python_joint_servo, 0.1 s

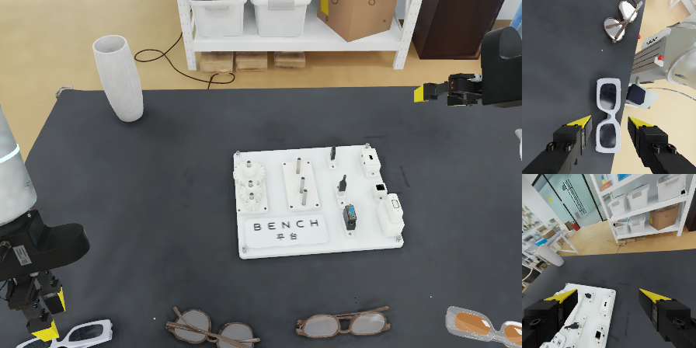R joints 30 -28 -27 121 -13 89 -2, 706 -284 192, 57 50 -65, 32 -87 -38, 85. L joints 15 -13 -1 117 41 15 59, 365 340 65, -39 -15 -91, -88 -23 42, 51. Camera 110 35 685, 65 -1 -76, -1 -100 0
right.servo_j([0.521, -0.481, -0.468, 2.110, -0.230, 1.549, -0.028])
right.gripper.move(0.085)
left.servo_j([0.269, -0.224, -0.018, 2.036, 0.710, 0.257, 1.030])
left.gripper.move(0.051)

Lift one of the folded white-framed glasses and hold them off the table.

left.servo_j([0.291, -0.240, 0.002, 2.067, 0.729, 0.308, 1.019])
